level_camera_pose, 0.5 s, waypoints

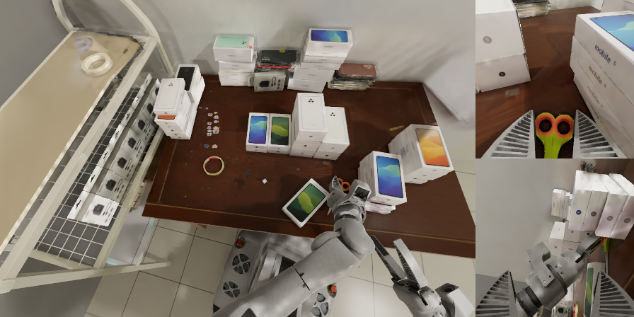R 374 626 32, -37 -10 92, 8 99 14, 119. L 355 736 241, 36 64 68, 88 0 -47, 55. Base. Camera 756, -6 90 44, 100 7 0
R594656258463490592508599514119 L589684310536564568588500453055 B500500500

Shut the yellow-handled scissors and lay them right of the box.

R594656258463490592509599514120 L588684311536563569589500454070
